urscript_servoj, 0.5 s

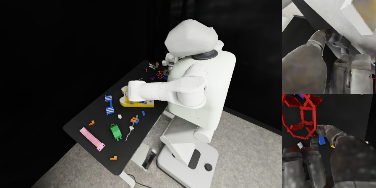R joints 91 -77 -27 104 124 -51 29, 343 -375 85, 69 -3 -73, 64 -45 62, 1, tips -37 -91 190, -38 -97 190, -24 -79 96, -4 -83 91, 16 -88 80. L joints 84 -10 -38 68 -87 -14 26, 293 -97 45, -43 -25 -87, 50 -87 0, 32, tips -45 73 198, -44 114 197, -25 76 100, -5 79 94, 14 83 85. Camera -22 656 935, 36 -57 -74, -84 -54 0
servoj([1.5945, -1.3499, -0.4793, 1.8153, 2.1684, -0.8982, 0.5024]) # right
rq_move(253) # right
set_thumb([-0.037, -0.091, 0.190]) # right
set_index([-0.038, -0.097, 0.190]) # right
set_middle([-0.024, -0.079, 0.096]) # right
set_ring([-0.004, -0.083, 0.091]) # right
set_little([0.016, -0.088, 0.080]) # right
servoj([1.4602, -0.1766, -0.6700, 1.1878, -1.5136, -0.2404, 0.4478]) # left
rq_move(168) # left
set_thumb([-0.045, 0.073, 0.198]) # left
set_index([-0.044, 0.114, 0.197]) # left
set_middle([-0.025, 0.076, 0.100]) # left
set_ring([-0.005, 0.079, 0.094]) # left
set_little([0.014, 0.083, 0.085]) # left

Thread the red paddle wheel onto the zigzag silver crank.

servoj([1.7516, -1.2840, -0.6443, 1.7879, 2.1234, -0.9304, 0.5837]) # right
rq_move(255) # right
set_thumb([-0.038, -0.090, 0.190]) # right
rq_move(161) # left
set_thumb([-0.045, 0.074, 0.197]) # left
